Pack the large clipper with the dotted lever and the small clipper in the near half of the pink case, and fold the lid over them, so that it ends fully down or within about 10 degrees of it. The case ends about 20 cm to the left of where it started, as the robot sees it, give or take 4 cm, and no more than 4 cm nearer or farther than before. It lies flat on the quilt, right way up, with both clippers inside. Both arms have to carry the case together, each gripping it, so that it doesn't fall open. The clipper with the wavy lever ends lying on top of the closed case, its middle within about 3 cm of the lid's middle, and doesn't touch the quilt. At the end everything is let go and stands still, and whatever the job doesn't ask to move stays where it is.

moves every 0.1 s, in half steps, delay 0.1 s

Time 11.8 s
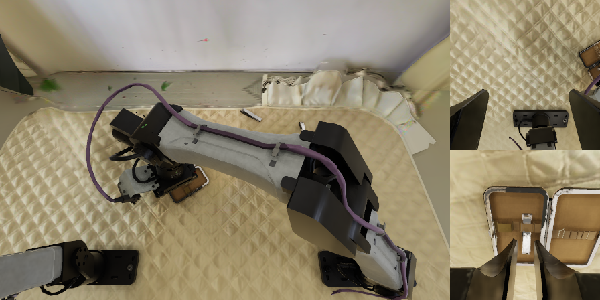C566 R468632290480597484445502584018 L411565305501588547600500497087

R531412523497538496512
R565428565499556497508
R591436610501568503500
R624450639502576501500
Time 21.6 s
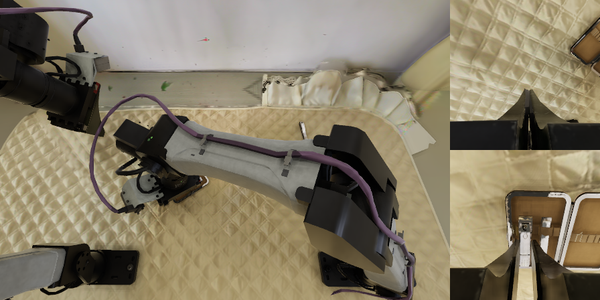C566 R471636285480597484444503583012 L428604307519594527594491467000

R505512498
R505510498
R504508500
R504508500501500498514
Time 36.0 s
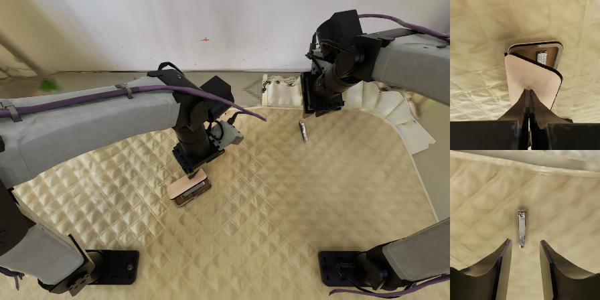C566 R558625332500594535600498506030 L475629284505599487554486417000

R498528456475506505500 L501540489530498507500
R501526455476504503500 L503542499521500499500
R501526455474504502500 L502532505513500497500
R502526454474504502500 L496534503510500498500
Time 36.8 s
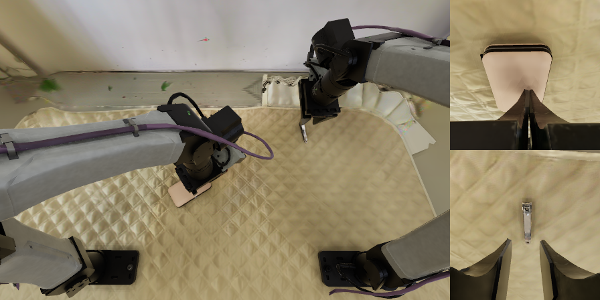C566 R557628328499596526600500503030 L475633281502600494555494416000

R502502492 L490524497504502505500
L487520495503502506500
L484506492503502506500
L480494490503502508500
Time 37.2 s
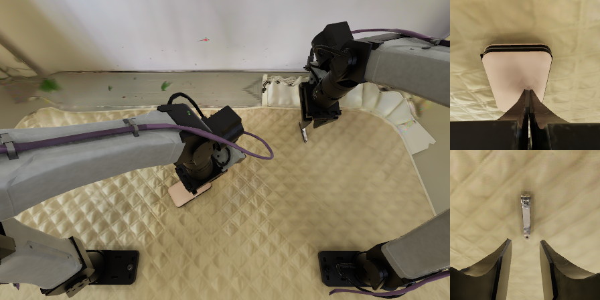C566 R557629326499597524600501503030 L475633281502600495554494416000

L482470491501502507500
L484448492501502507500
L490414497511506492521
L504390509520510474521
L475370523530518455538
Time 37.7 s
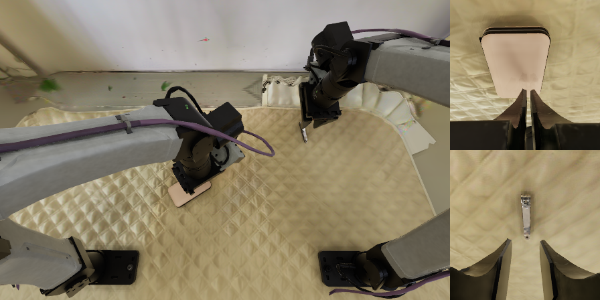C566 R557629326499597524600501503030 L474622280505600497553495415024

L443362536536524444523
L399388542537526438535
L371424537536530440522
L366450537536528444534
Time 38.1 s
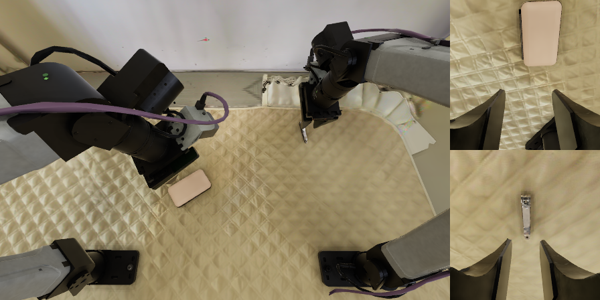C566 R557629326499597524600501503030 L458604287532594514550496413063

L377454542540528444522
L395472547541520451513
L407490549541514460500
L444522525527508474500
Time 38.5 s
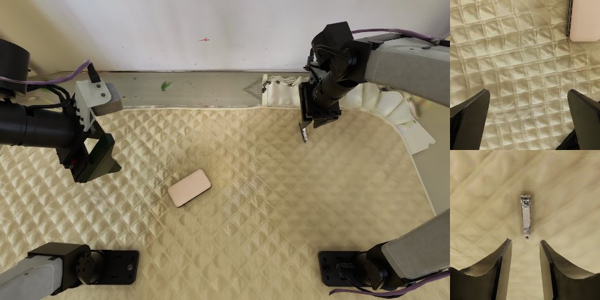C566 R557629326499597524600501503030 L433600295550581531554498416084

L470542509515502481500
L498538504508506488500
L503520511511506492500
L503504520515506497500
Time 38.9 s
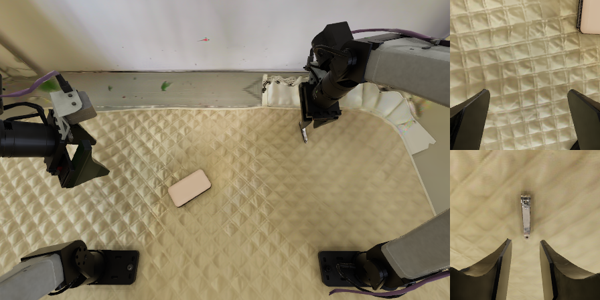C566 R557629326499597524600501504030 L430605293555578530554494416084

L503502520515504497500
L502504517514504498500
L502504517513502497500
L502500514513502497500
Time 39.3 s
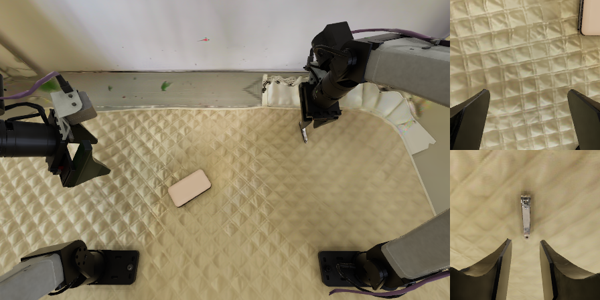C566 R557629326499597524600501504030 L430606294556577531553495416084

L500496513512502499500
L500496509509502500500
L501496503
hold
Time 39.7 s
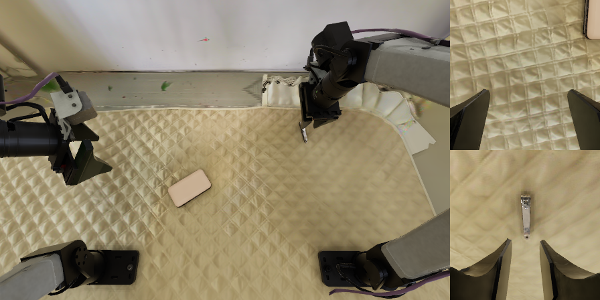C566 R557629326499597524600501504030 L430606296557575534553499415084

hold
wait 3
R499518511504496500500
R496538521508492502500
R498554517506492501500
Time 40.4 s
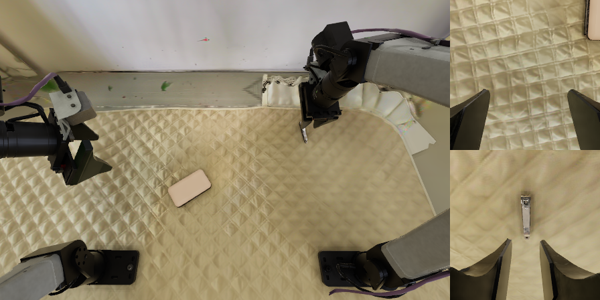C566 R557629327498597526600501505030 L430605296557575535552500415084

R499564511502492501500
R500560504498496499500
R502550501
R503538499497498501500
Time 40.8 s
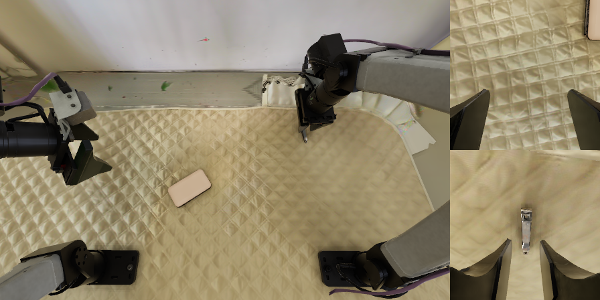C566 R557636327498597525600500508030 L430605296557575535552500415084

R502530496
R501524498
R501522498
R503522499
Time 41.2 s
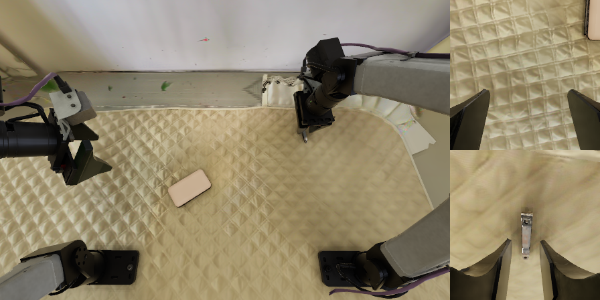C566 R557637327498597525600500509030 L430605296557575535552500415084

R501522498
R504522497
R502518496
R503510499498502499470
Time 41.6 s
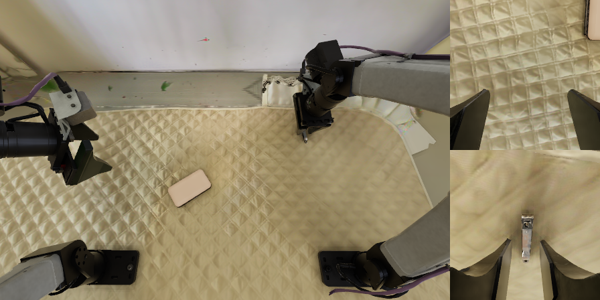C566 R557639327497597524600501509030 L430605296557575535552500415084

R503508499498502499470
R499508497498502499485
R497508496497500501491
R497508496497500501491
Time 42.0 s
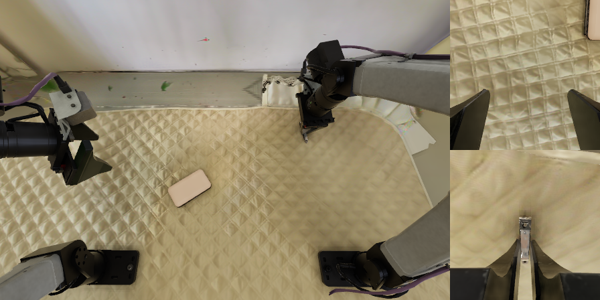C566 R558639327498597525600500509010 L430605296557575535552500415084

R497508496498500499491
R499506493496500500491
R498504490
R503494481490496497491
R503482472486492497491
R506448463481470497491
R507412456479448496491
R479370458486428497491
R449336464496416500491
R395358450504408502491
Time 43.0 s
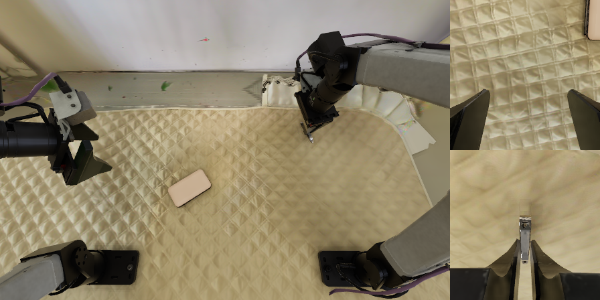C566 R556630325494599515594501534010 L430605296557575535552500415084

R356390430509404505491
R341426402503402504491
R344446397499402502491
R350448402499398502491
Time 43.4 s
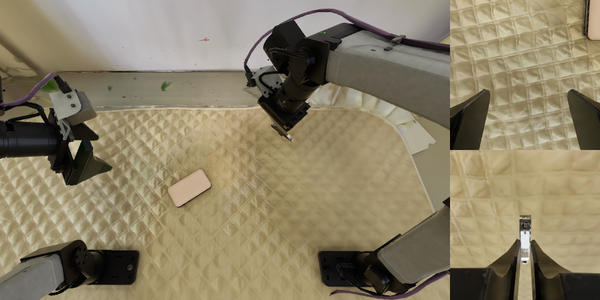C566 R528622315485598510564502576010 L430605296557575535552500415084

R352450408500394504491
R353462406498388504491
R358474400495382502491
R359474402495382502491
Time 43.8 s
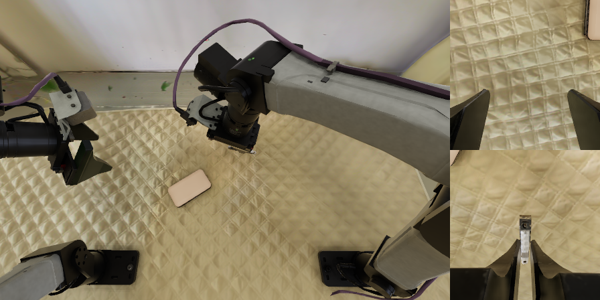C566 R500620301479598500513502599010 L430605296557575535552500415084

R359470407498384504491
R375482424501398507491
R394496436501412507491
R445512458499440502491
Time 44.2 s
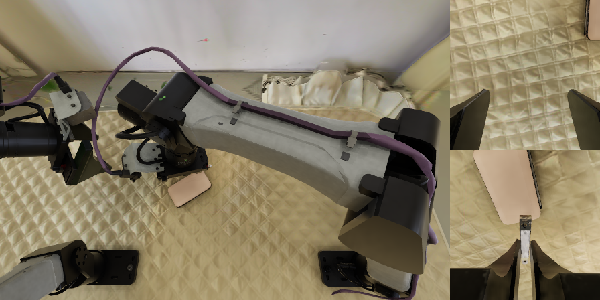C566 R473622289478597489459501591010 L430605296557575535552500415084

R482518475498462499491
R506500488499478497491
R509486491498488499491
R504478493499492502491
